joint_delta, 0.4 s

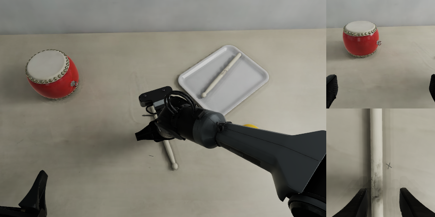R joints 40 121 -78 -14 38 39, 330 0 36, 30 8 -95, 32 -95 2, 37. L joints -5 1 1 1 20 -3, 174 287 177, 96 -8 -28, -7 -100 3, 100. Camera 81 7 620, 47 0 -88, 0 -100 0

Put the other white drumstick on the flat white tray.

R510518497490489520501
